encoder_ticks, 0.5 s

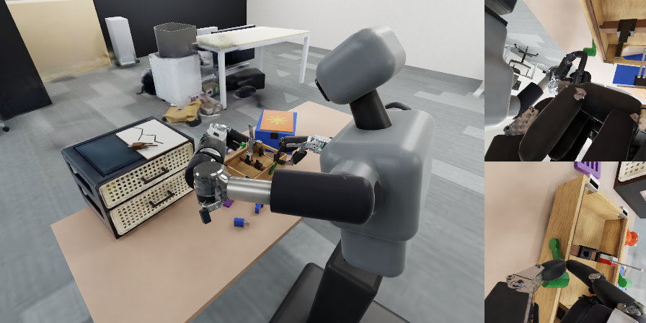R joints -18 -34 27 -128 59 29 30, 318 -103 96, 54 40 -74, 74 18 65, 0, tips 24 39 154, 9 47 145, -2 34 79, -16 33 80, -26 24 71. L joints -92 43 -71 -76 62 21 -38, 364 -7 213, -58 -65 -49, 81 -49 -31, 18, tips -23 26 160, -10 54 147, 2 34 81, 17 33 81, 27 23 72. Camera -56 613 679, 49 -64 -59, -80 -61 0
1843,1657,2352,595,2718,2375,2386,0,24,39,154,9,47,145,-2,34,79,-16,33,80,-26,24,71,997,2542,1242,1185,2757,2284,1620,18,-23,26,160,-10,54,147,2,34,81,17,33,81,27,23,72

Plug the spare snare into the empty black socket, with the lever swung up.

1843,1657,2352,595,2718,2375,2386,0,24,39,155,9,47,145,-2,34,79,-16,33,80,-26,24,71,990,2522,1202,1248,2839,2221,1566,0,-23,26,160,-10,54,147,2,34,81,17,33,81,27,23,72
